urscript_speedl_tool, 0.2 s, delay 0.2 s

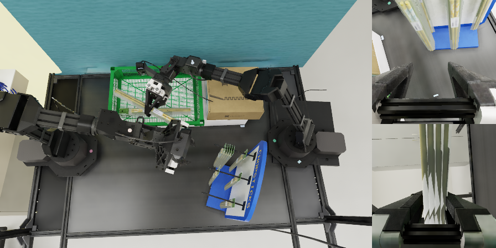R -131 801 320, -48 13 -87, 7 99 11, 21. L 15 762 168, 70 70 -12, -30 13 -95, 47. Camera 1032, 0 95 33, 100 0 0

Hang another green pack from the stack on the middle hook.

speedl(in_tool([0.000, 0.000, 0.000, 0.00, 0.00, 0.00]), a=5) # right
rq_move(174) # right
speedl(in_tool([-0.068, -0.087, -0.037, -0.17, -0.70, 0.15]), a=5) # left
rq_move(36) # left
